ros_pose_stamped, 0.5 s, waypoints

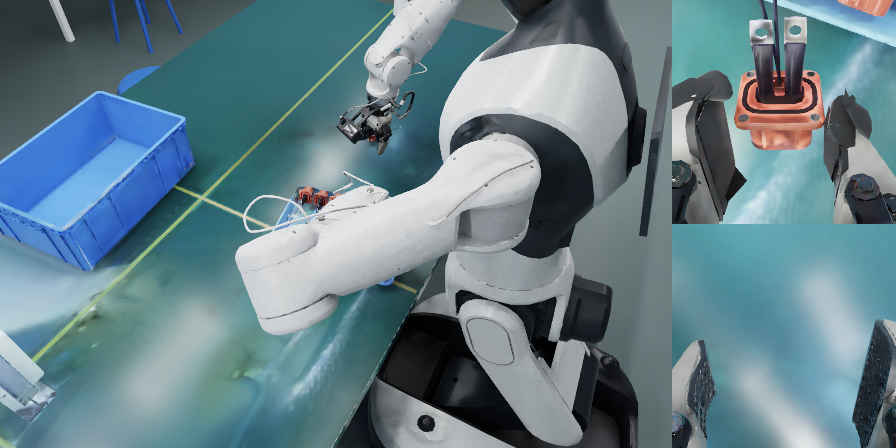R 384 -242 91, 7 8 -99, 89 -45 3, 66. L 246 166 92, 25 -14 -96, -87 -47 -16, 38. Camera -48 752 980, 32 -58 -75, -88 -48 0
right_pose: {position: {x: 0.3841, y: -0.2423, z: 0.0914}, orientation: {x: -0.849, y: -0.526, z: -0.052, w: 0.016}}
right_gripper: {position: 0.0665}
left_pose: {position: {x: 0.2464, y: 0.1660, z: 0.0916}, orientation: {x: -0.843, y: 0.517, z: -0.145, w: 0.004}}
left_gripper: {position: 0.0385}

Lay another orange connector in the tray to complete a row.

right_pose: {position: {x: 0.4410, y: -0.3193, z: 0.0975}, orientation: {x: -0.922, y: -0.386, z: -0.010, w: 0.008}}
right_gripper: {position: 0.0680}
left_pose: {position: {x: 0.1976, y: 0.1143, z: 0.0909}, orientation: {x: -0.761, y: 0.631, z: -0.152, w: 0.014}}
left_gripper: {position: 0.0247}
